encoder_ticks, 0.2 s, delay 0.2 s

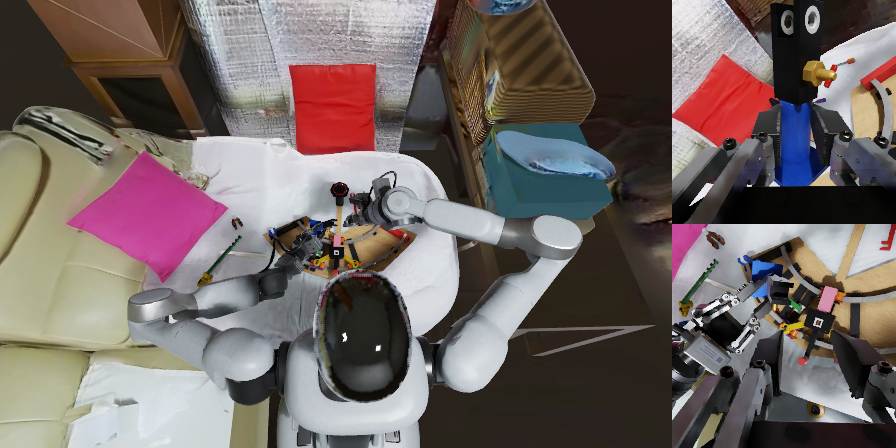R joints 36 44 -72 112 153 -27 47, 469 -18 361, 26 41 -87, 24 -90 -35, 39. L joints 11 -32 68 -109 -21 -1 -31, 516 73 266, 80 -56 -21, -56 -56 -61, 24. Camera -80 34 1396, 47 -1 -88, -2 -100 -1
2454,2547,1232,3319,3794,1741,2581,39,2176,1679,2820,810,1810,2039,1692,24

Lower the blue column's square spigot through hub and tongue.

2454,2547,1232,3319,3794,1741,2581,40,2206,1655,2790,738,1681,2091,1633,0
